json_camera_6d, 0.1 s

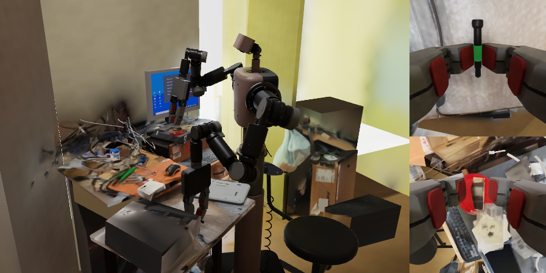R -181 -80 2189, -20 96 22, -51 -29 81, 44. L -36 374 1650, 0 94 35, 70 -25 67, 13. Camera 919, 0 -94 -34
{"right": {"position": [-0.181, -0.080, 2.189], "rotation": [-0.838, -0.051, -0.543, -0.508, -0.290, 0.811], "gripper": 0.044}, "left": {"position": [-0.036, 0.374, 1.650], "rotation": [-0.718, -0.246, 0.651, 0.696, -0.247, 0.674], "gripper": 0.013}}

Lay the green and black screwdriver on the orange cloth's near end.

{"right": {"position": [-0.181, -0.080, 2.189], "rotation": [-0.838, -0.051, -0.543, -0.508, -0.290, 0.811], "gripper": 0.046}, "left": {"position": [-0.037, 0.359, 1.644], "rotation": [-0.717, -0.244, 0.652, 0.697, -0.246, 0.674], "gripper": 0.013}}
